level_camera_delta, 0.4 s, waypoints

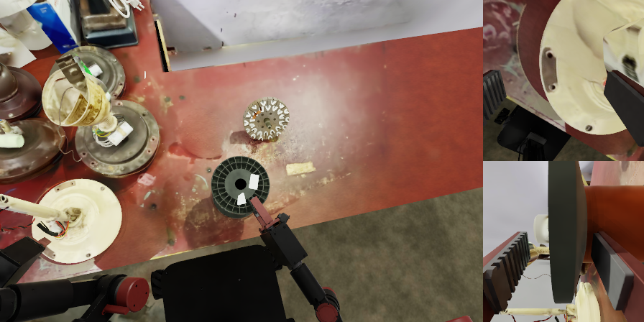R 98 722 109, -56 0 83, 0 100 -1, 43. L -406 738 -12, -7 94 34, 61 -23 76, 70. Camera 852, 9 95 29, 100 -9 0

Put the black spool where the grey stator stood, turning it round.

R522501505501465500499 L500500500500500500500
